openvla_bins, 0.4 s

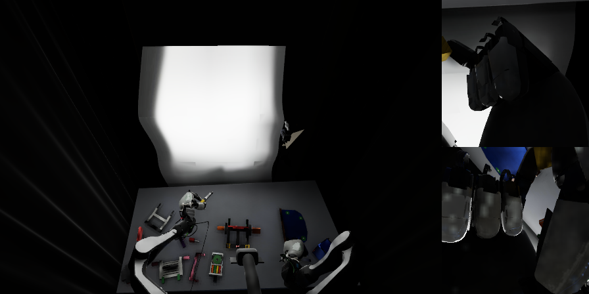R 377 554 1050, 13 62 77, -21 78 -59, 16, tips 32 96 73, 33 53 78, 25 75 10, 40 75 -2, 55 74 -18. L -106 321 1236, 80 -27 53, -59 -46 66, 16, tips 35 -94 68, 35 -51 69, 16 -73 11, 31 -72 -4, 44 -72 -18. Camera 1193, -2 -71 -71

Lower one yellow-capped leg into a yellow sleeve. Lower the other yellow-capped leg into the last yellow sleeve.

110 114 126 144 76 127 0 128 128 128 128 128 128 128 128 128 128 128 128 128 128 128 134 110 100 140 168 90 0 128 128 128 128 128 128 128 128 128 128 128 128 128 128 128
